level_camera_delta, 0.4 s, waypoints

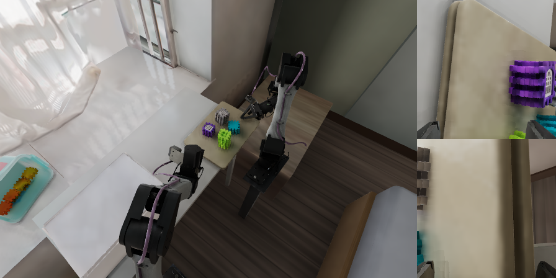R 180 855 689, -86 47 -22, 35 84 42, 54. L -57 793 459, 4 55 84, 26 -81 52, 45. Camera 861, 0 83 55, 100 0 0

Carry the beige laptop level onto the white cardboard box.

R499500506504502501501 L506524506499497501499
